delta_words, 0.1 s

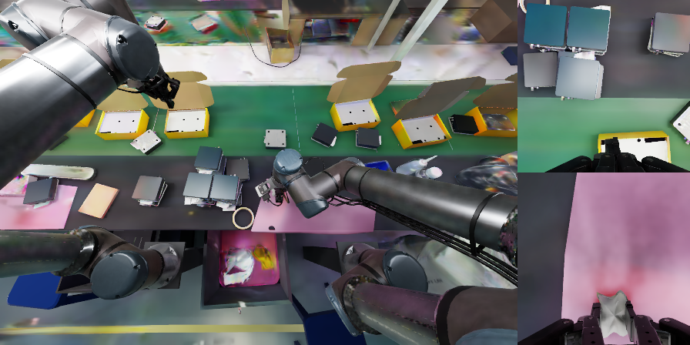R 81 732 204, 0 100 0, -10 0 -99, 27. L -296 439 425, 1 100 0, -100 1 0, 0. Camera 753, 0 93 37, 100 0 0

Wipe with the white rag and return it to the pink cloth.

R down 3 near 1 tipaway 0 close 27 L right 0
